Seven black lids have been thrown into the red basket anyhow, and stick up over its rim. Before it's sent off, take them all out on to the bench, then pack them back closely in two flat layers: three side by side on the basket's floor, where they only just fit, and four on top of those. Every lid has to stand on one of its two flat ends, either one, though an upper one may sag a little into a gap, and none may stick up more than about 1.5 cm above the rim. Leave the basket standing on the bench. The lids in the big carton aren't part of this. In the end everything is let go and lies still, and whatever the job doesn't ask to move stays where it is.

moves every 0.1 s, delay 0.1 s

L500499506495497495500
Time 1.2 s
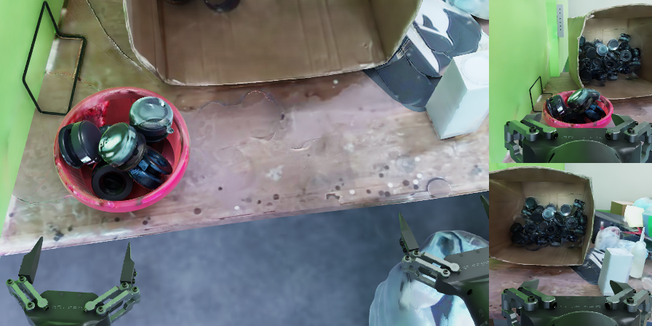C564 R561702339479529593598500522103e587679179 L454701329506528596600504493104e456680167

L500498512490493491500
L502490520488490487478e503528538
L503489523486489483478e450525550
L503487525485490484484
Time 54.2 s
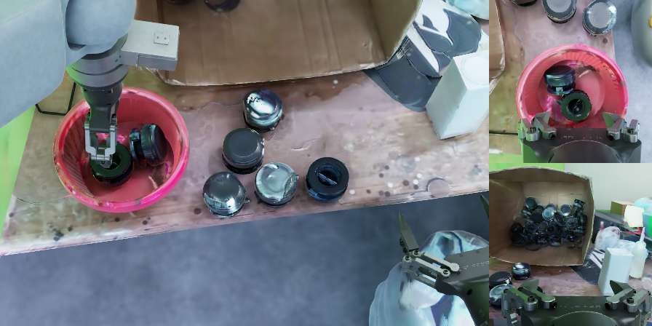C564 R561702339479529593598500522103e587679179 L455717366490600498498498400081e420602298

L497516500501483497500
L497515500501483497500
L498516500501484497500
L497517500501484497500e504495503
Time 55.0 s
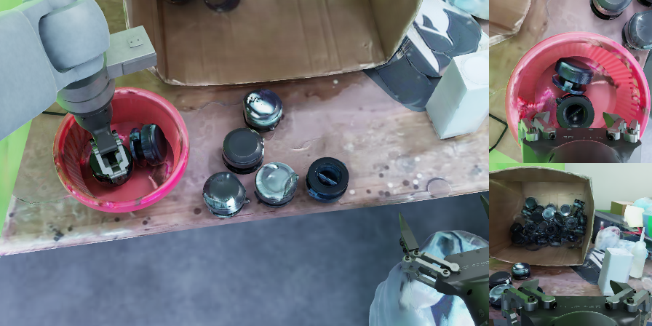C564 R561702339479529593598500522103e587679179 L453731366500600498540498408081e421606299

L501511499500498499500e510496506
L501508501e513491507
L496505502
L497506502
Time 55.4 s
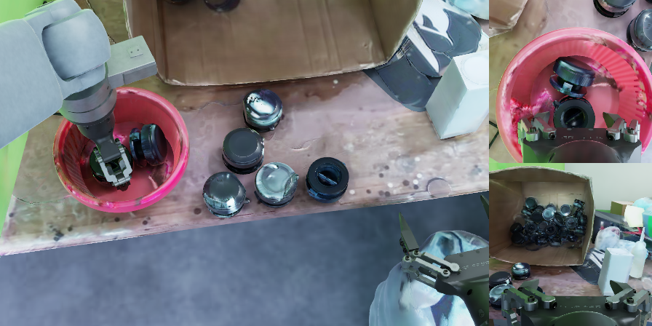C564 R561702339479529593598500522103e587679179 L454735366501600498542498409081e424606300

L500507501
L500508499e513495507
L500505500e515490507
L496500502500500502465
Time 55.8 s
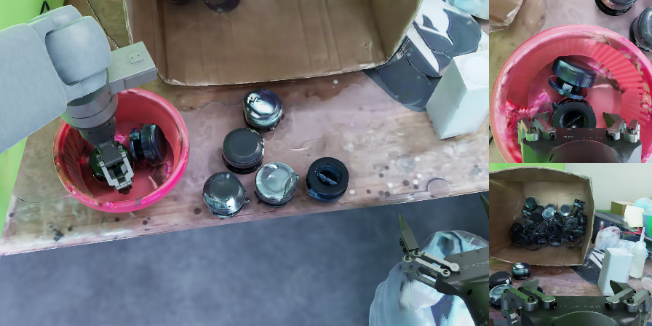C564 R561702339479529593598500522103e587679179 L454738365501600498542497409081e426606301

L497498503501500501465
L499499501500500501474
L499499500500500500486
L499499500500500500486
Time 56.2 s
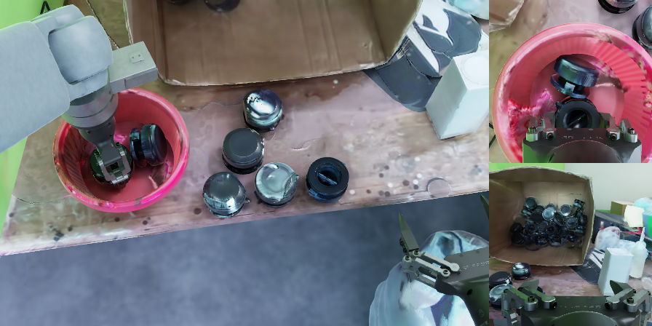C564 R561702339479529593598500522103e587679179 L453738366500600498542498409061e428605302

L499499500500500500486
hold
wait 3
L501490500
L501480500
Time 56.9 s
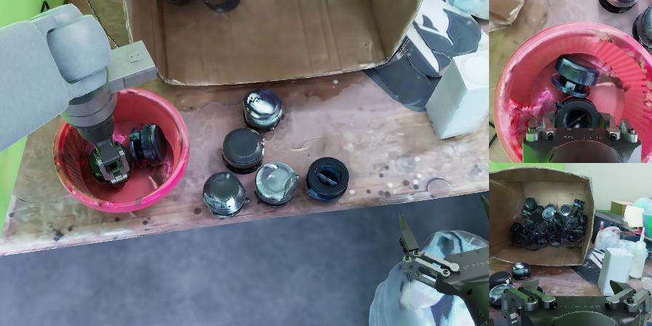C564 R561702339479529593598500522103e587679179 L453737366500600498542498409061e428604302

L500469501
L499464500e505467496
L499459500e508462495
L499455501
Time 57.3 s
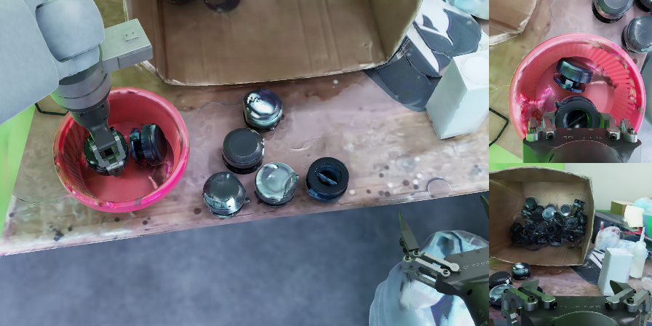C564 R561702339479529593598500522103e587679179 L453725366500600498542498409061e428595300

L500473500
L499492500
L499503497
L499502498
